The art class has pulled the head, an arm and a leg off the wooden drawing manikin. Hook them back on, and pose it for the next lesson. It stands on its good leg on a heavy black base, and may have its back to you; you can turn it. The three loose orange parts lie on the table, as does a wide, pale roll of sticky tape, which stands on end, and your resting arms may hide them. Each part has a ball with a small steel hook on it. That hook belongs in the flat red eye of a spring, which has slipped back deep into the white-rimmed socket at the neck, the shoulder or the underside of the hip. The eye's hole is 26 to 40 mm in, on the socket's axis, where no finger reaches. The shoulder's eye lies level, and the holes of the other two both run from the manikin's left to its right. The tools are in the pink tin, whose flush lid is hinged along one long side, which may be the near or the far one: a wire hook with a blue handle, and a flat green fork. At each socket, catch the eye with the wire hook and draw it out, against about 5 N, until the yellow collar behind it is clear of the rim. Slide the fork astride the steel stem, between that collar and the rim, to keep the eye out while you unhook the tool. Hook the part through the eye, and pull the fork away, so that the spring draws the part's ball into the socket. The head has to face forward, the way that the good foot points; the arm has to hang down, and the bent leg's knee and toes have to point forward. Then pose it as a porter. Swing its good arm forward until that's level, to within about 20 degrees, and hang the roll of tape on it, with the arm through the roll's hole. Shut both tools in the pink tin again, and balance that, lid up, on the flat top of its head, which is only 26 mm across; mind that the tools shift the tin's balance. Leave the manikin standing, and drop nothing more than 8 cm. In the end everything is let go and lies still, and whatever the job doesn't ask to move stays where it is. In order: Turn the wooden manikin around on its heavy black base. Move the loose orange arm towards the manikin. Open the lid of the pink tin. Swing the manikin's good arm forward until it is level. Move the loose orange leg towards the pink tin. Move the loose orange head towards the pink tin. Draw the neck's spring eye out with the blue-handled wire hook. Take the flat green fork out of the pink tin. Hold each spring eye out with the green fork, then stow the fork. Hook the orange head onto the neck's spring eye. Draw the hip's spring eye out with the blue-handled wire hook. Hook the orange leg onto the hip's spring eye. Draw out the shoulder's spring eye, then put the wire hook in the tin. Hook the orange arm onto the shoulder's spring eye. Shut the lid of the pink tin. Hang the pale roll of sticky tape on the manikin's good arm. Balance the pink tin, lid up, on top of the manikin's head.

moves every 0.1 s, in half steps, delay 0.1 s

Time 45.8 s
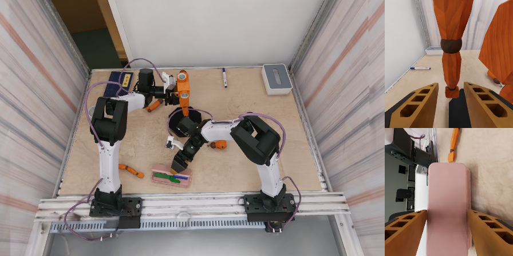C560 R476723323438556445512576563071 L491700407599514508508499400042

R500502500500502500511 L500500500500500500490
L500500500500500500490
L500500500500500500490
L500500500500500500490
L500500500500500500490
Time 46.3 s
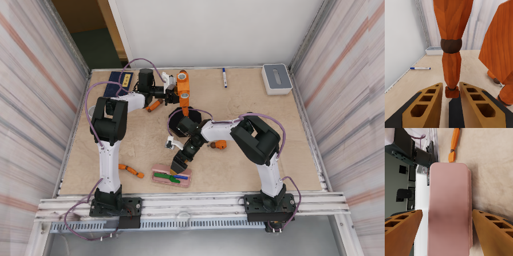C560 R476723323438556444512577563085 L491700407599514508508499400026

R502504500 L500500500500500500490
R502504500 L500500502500500500490
R502504500 L500500502500500500495
L500500502500500500495
R500506502517500496500 L502500502500500500495
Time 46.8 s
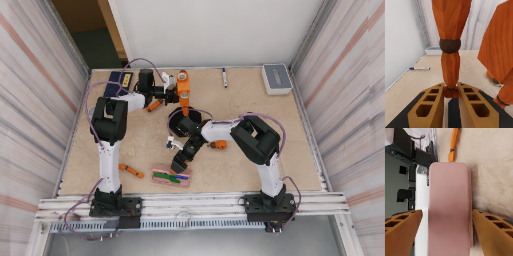C560 R476724323438556444513577562085 L491700407599514508508499400020

R499508506531502493500 L502500502500500500505
R497502506539502492500 L476500498
R497496506545502490500 L450500493
R495490512547502491500 L435496488
R492482515549502495500 L417492486498498500500
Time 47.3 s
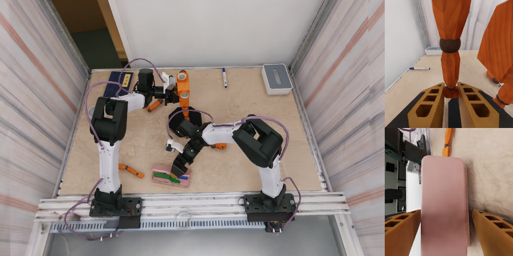C560 R477726322441566452517567572085 L490700407599513507507499400020

R490478517549502497500 L415484488
R492478517549502497500 L419480488498494502500
R490476517549502497500 L427476489498494502500
R490476519549502497500 L431472489498494502500
R490474521549502497500 L435470490
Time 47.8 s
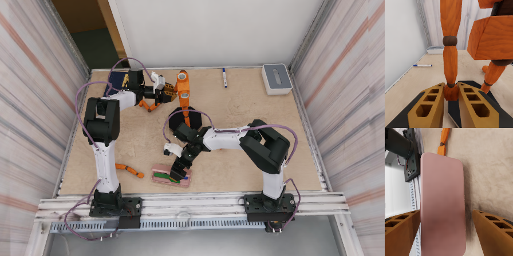C560 R477726323446578469519548586085 L480699406599513508508499400020

R490474521549502497500 L437466490
R490472523548502499500 L439462490498494500500
R492470523550502499500 L439458490498494500500
R489468525550502499500 L439454490498494500500
R489466525552500499500 L441452490498494500500
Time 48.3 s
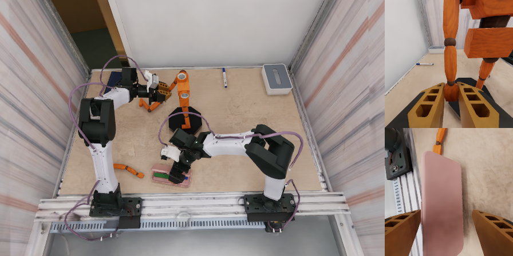C560 R476726323451586486521527594085 L473696405599514509509499400020

R488464523550498501500 L443448490498492498500
R490464521548496501500 L443444490498492498500
R495460534540494502500 L443438490498492498500
R499458548532494503500 L445434490498492498500
R502452562521494506500 L445430490496492498500
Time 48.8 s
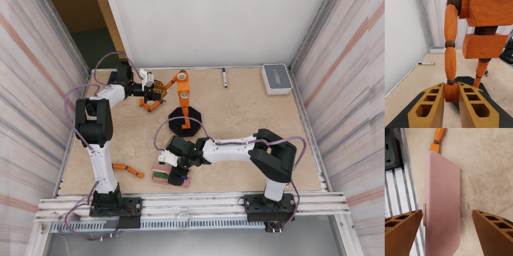C560 R476726324454589501519508598085 L469693405598515509510499400020

R503444571517496508500 L445424490496492498500
R502438581515498508500 L445418490496492496500
R498438576513496507500 L447412491496492496500
R499448572511494507500 L447404491496492496500
R499462570509492507500 L449396491497490494500
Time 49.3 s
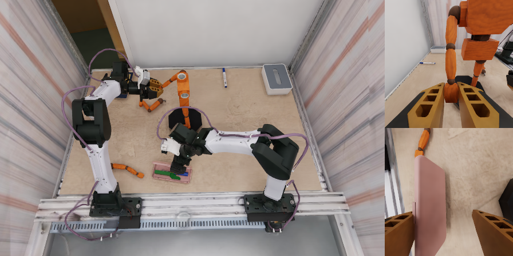C560 R478721337453588507520503598085 L465690405598517510511497401020

R508482565506494501500 L450386493499490494500
R514498562502496496500 L454376493501490494500
R514476546501498494500 L458362496503490494500
R511448531501502494500 L464352496507492493500
R499434488504502498500 L474354495511494493500
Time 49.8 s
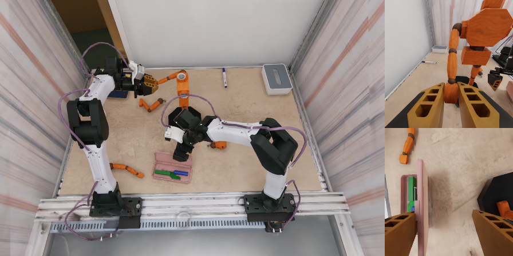C560 R480718349452588508522503598085 L460682405597519513514493401021

R495440451506502503500 L483358492515496491500
R502450438508504503500 L491372487515498491500
R506456422508504503500 L494384483513500489500
R509466429508506501500 L496386483513500489500
R510474437508508501500 L496388481513500489500
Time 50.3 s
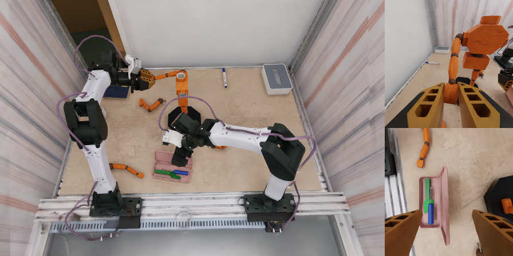C560 R480713336452587507520503598085 L458677407597520515516494402021

R506474464510508501500 L496390481513500489500
R504472476510508503500 L496390481513500489500
R504472482510506505500 L496390481513500489500
R504472476510504505500 L498396482513500489500
R502472478512502505500 L502412482511502489500
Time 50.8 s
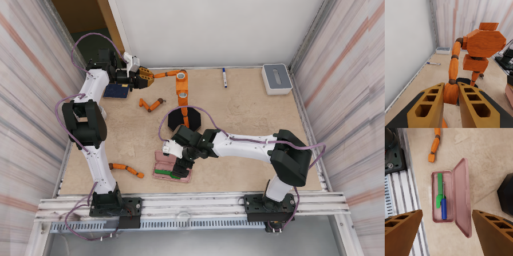C560 R481713328453588506520504598085 L457673407597520517518496402021

R499470486512504505500 L508444483507506489500
R499472492512504505500 L510476485499508490500
R499472494511502507500 L509496487497508492500
R499472492511500507500 L507502489497506494500
R497470492511500507500 L505506492
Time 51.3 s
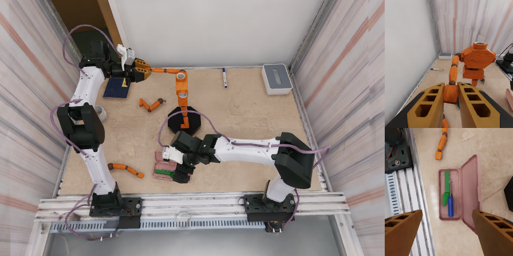C560 R482713323454588505519504598085 L456663406597515519519501402021

R495468493511500507500 L505508494
R494470499511502507500 L505510494
R498472504511502507500 L507512495
R497472508511504507500 L506512497
R497472508511504507500 L504512496
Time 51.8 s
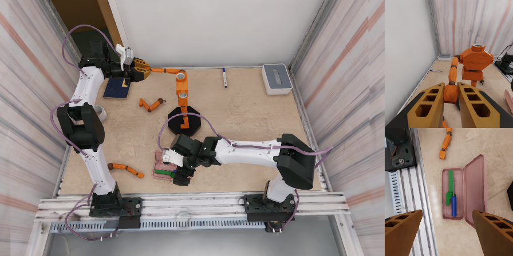C560 R482713321453588505517504598085 L456662406598513518518501402021

R495470510511502507500 L504512496
R495470508511502507500 L504512496
R495474508509502507500 L504512498
R495484506506502505500 L506512499
R495494506 L506512499
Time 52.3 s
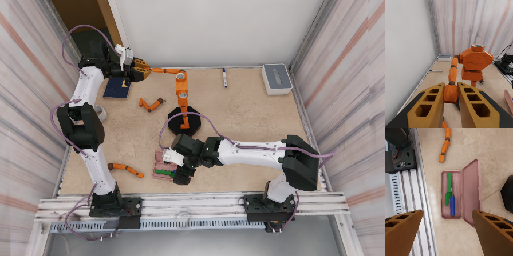C560 R481710321451587508518501598085 L456662406598513517518501402021

R496498504 L506512499
R496498502 L506512499
R496498502 L504512498
R496498502 L504512498
L504512498
L506512499
L506512499498500502520
